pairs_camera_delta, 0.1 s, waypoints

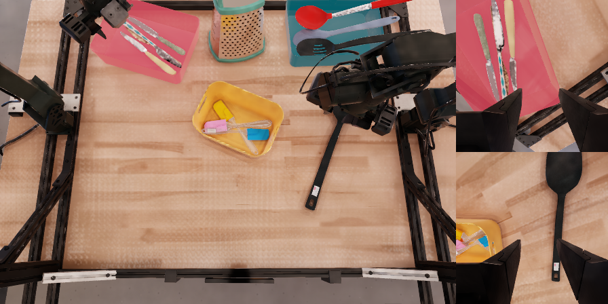R 239 -81 729, -13 20 97, 91 42 3, 39. L -281 -296 785, -1 27 96, -65 73 -21, 40. Camera 831, 0 -27 -96

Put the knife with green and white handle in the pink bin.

done
